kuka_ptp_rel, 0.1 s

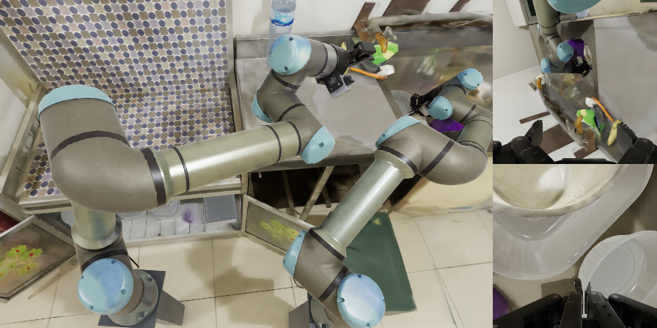R joints 49 -24 40 -120 -72 2, 831 -749 39, 36 9 -93, 59 75 31, 4. L joints 31 -71 83 -165 -85 -68, 552 -298 480, 53 -70 -48, 6 60 -80, 88. Camera -102 -22 984, 54 1 -84, 5 -100 2

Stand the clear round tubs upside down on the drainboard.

R: PTP_REL {A1 -0.18, A2 -0.67, A3 -0.47, A4 1.21, A5 0.05, A6 -0.17}
R: GRIP(0.0)
